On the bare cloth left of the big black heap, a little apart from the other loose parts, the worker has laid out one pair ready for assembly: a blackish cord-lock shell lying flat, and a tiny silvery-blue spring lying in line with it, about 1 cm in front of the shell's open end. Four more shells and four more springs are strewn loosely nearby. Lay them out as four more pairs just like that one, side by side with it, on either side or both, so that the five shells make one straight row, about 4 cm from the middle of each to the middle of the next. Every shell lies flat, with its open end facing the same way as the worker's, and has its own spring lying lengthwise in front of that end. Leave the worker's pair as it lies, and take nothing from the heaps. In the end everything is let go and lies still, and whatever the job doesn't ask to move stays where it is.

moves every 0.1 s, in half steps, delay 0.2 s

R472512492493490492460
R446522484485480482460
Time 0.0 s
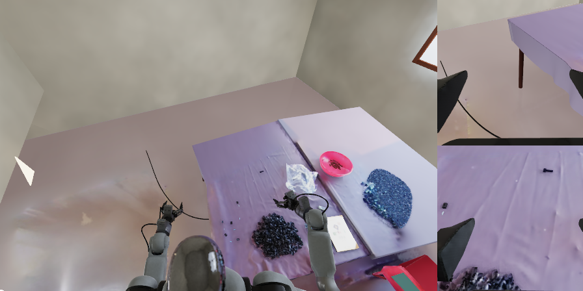C547 R594784416467557575591499541099e609753268 L428792407508527596600502491098e423784247

R452514489489484485460
R450514489489484485460e534454520
R440524484485480482464e540442531
R453516486489482485477
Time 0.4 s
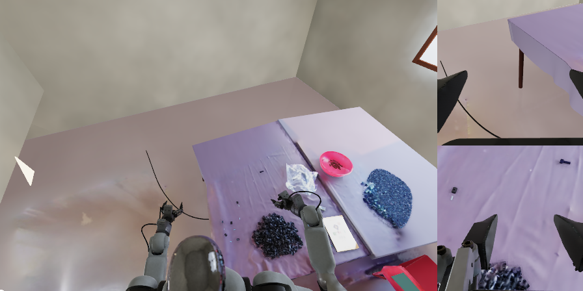C547 R586788414466566567586494550051e613748271 L428792407508527596600502491098e423784247

R451520485489482485491
R442524483485480480500
R449514487489484487500e522454541
R456516487489482485500
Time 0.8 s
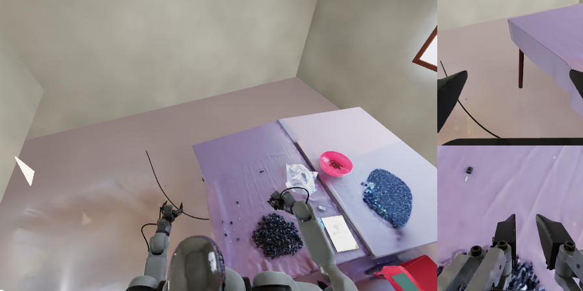C547 R575793411467576555578489562022e618739278 L428792407508527596600502491098e423784247

R444526483483480480500
R461520485488484483500
R459528478485482482500e509406573
R446532478482478478500
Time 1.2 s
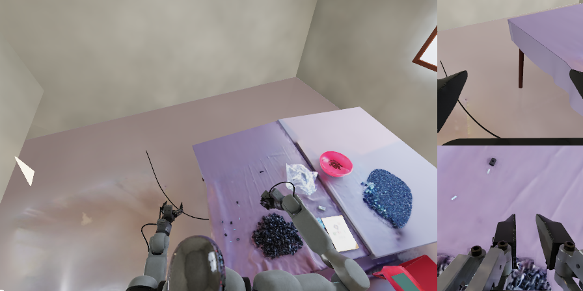C547 R565795409468583546570488570022e623726288 L428792407508527596600502491098e423784247

R458524482487482481500e492410583
R453526480484480478500e476396601
R446530478480476473500e456382622
R463524483486480477500e458408596
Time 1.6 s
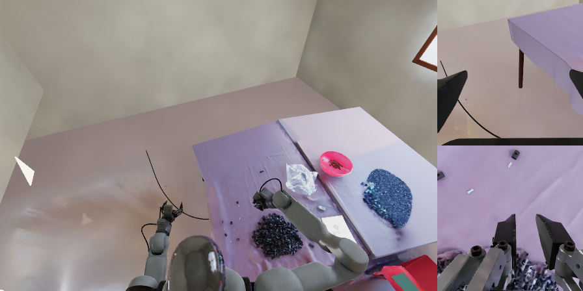C547 R554800406472590534559488580022e623709303 L428792407508527596600502491098e423784247

R470522485488480477500e444410597
R459528484484480476500
R465518490488484483500
R468516494491486484500
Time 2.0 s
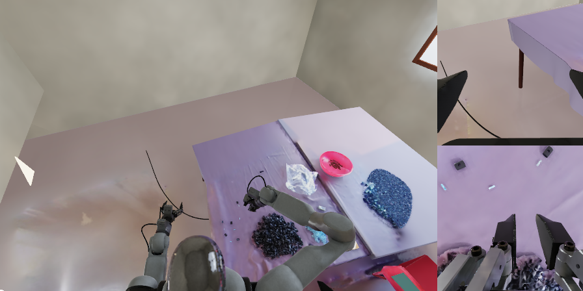C547 R544805402482596521545490588022e613692323 L428792407508527596600502491098e423784247

R467520490488486483500e420450571
R459516490491484484500
R487510498495492491500
R486510496494494494500e451474531
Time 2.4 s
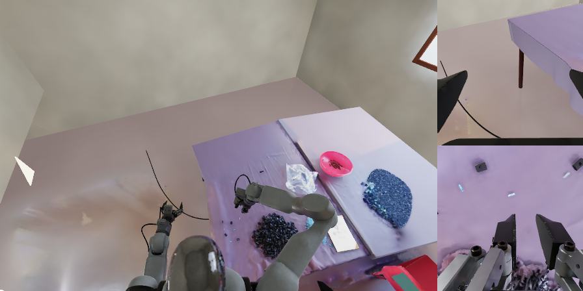C547 R534809399491599511534493594022e599682338 L428792407508527596600502491098e423784247

R482510496495492491500e440468535
R482508497497490491500
R489506499496494493500
R489506499496496495500e451476523
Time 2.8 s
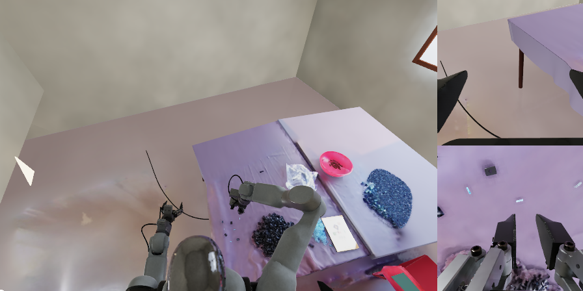C547 R530812397496600506528495596022e588677345 L428792407508527596600502491098e423784247

R489508497496496495500e444470523
R496506499497494492500
R494504500498496494500
R491504499499496496500e454478513
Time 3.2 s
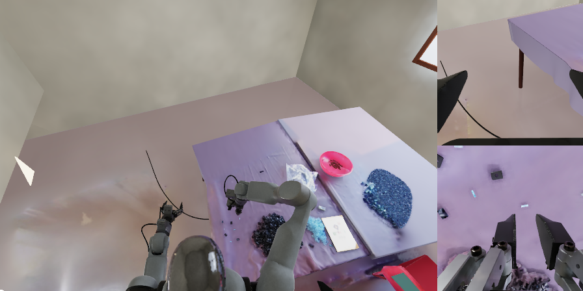C547 R527813396499600503524497597022e579673349 L428792407508527596600502491098e423784247

R496504499e463480510
R506500504
R506500504
hold
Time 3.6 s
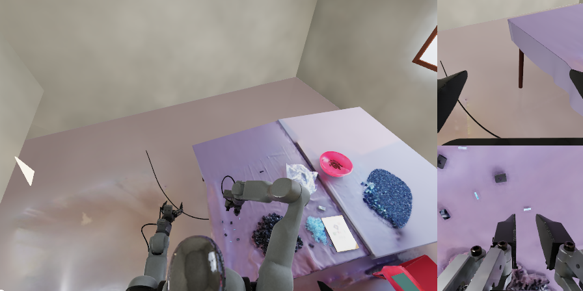C547 R526814396501600502522498598022e573671351 L428792407508527596600502491098e423784247

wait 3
R499510498500496500507
R496520493499490498507
R479530469497470499506e454492513
R464530449498452501500e444486514
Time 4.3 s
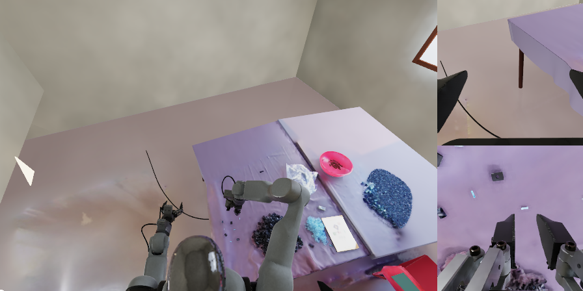C547 R526815397501600503520497598025e572671351 L428792407508527596600502491098e423784247

R462528430497440499500
R458530425497436499500
R451530423497434499500
R452530425497432499500e477520512
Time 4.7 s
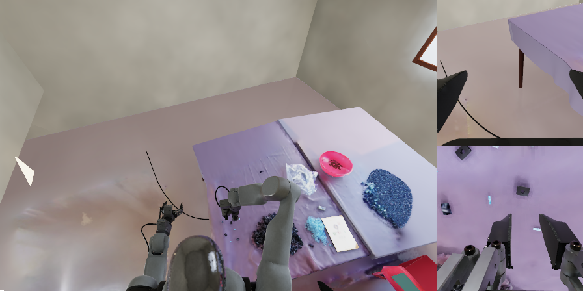C547 R518820387501600504484497599029e563670354 L428792407508527596600502491098e423784247

R457530428496438499500e491530511
R455530428494446502500
R469524451498464501500
R483520468497482499500e509530508
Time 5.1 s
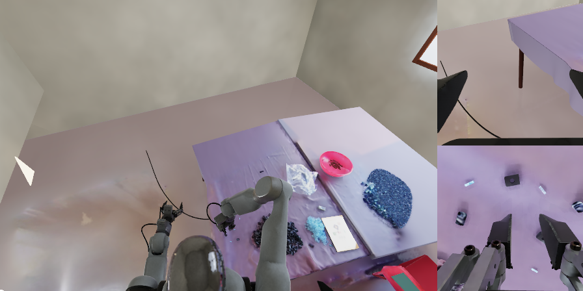C547 R509826374500600503441497580029e557672356 L428792407508527596600502491098e423784247

R497512484497492499500e522526503
R492504490
R495500497
hold
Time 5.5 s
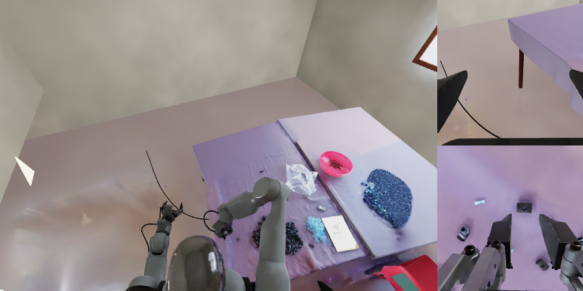C547 R506829368500600502430498572029e556676357 L428792407508527596600502491098e423784247

hold
hold
hold
hold
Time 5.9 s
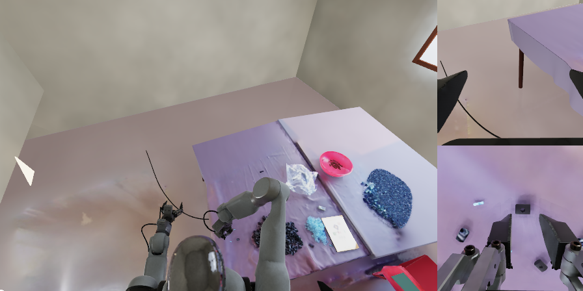C547 R505829368500600502430498572029e556677357 L428792407508527596600502491098e423784247

hold
R500510500
R500522500
R500524500e520536504
R500522500e526538502
R497514499
R497508499
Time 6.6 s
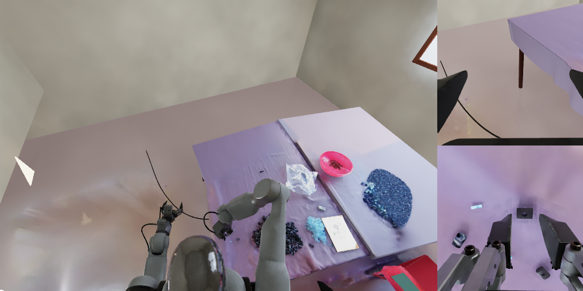C547 R506833368500600502430499571029e558681358 L428792407508527596600502491098e423784247

R501504502500502500479
R501502502500502500479e518514498
R499500503503500501486e522516497
R497500499501500502494
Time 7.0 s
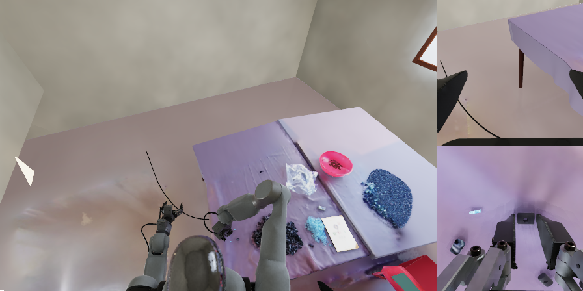C547 R506835368500600502431499572019e560684358 L428792407508527596600502491098e423784247

R497488497500500500494
R499476496500500500494
R498480501
R500492500e514504497
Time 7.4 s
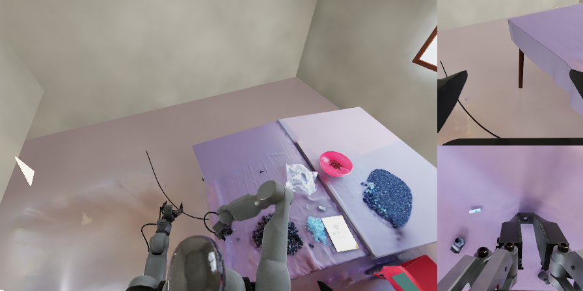C547 R505834368500600502431498572015e562685358 L428792407508527596600502491098e423784247

Re512508498
hold
hold
hold
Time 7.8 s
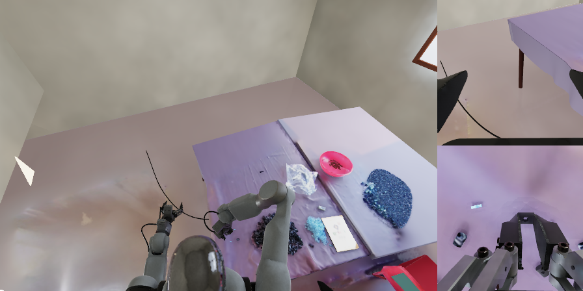C547 R505832368500600503431498572015e564684357 L428792407508527596600502491098e423784247

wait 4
R501486504500494500490
R501474508500488500490
R505472528500466500490
R511480540500446500490
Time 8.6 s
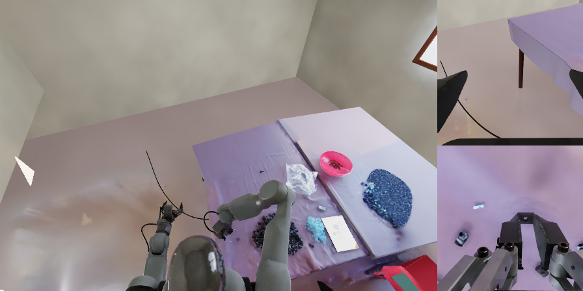C547 R505830368499600502429498570015e564683357 L428792407508527596600502491098e423784247

R516490556501436497490e499494498
R518496559501430497490e506506500
R513500559501430502490
R513500559503430501490
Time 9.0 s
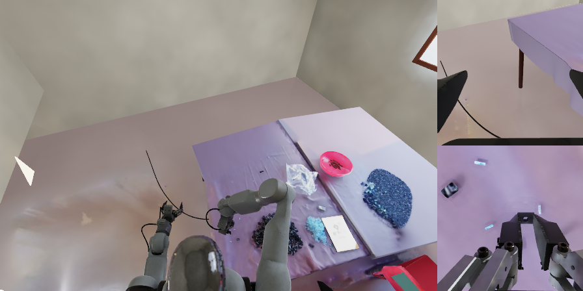C547 R507827374499600501406499534015e562679357 L428792407508527596600502491098e423784247

R518500559502430499490
R513498559502428499490e507518502
R516498562502428499490e513524502
R509500554498432501490
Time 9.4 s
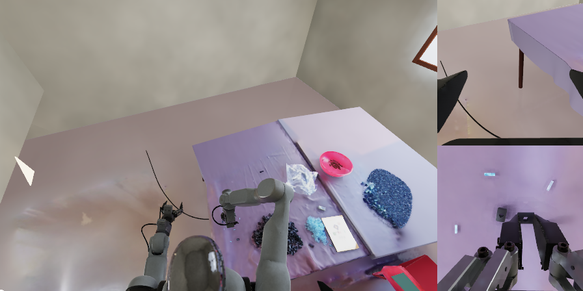C547 R511827383498600500402498479015e561679357 L428792407508527596600502491098e423784247

R511498558500432500490
R511498558500430500490
R512498555500430500490e456490508
R514500554500430500490e444484508
